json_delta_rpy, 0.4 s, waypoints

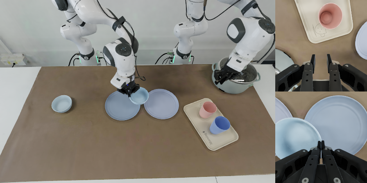R 509 -50 114, 1 4 -100, 7 -100 -4, 4. L 504 450 219, 0 -9 -100, 7 -99 9, 27. Camera 1024 -25 892, -57 3 -82, 3 100 1

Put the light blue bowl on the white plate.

{"right": {"position": {"x": 10.6, "y": 110.7, "z": -14.2}, "rotation": {"roll": 0.6, "pitch": 0.9, "yaw": 0.0}, "grip": 0.00}, "left": {"position": {"x": 0.1, "y": 0.0, "z": 0.1}, "grip": 0.32}}
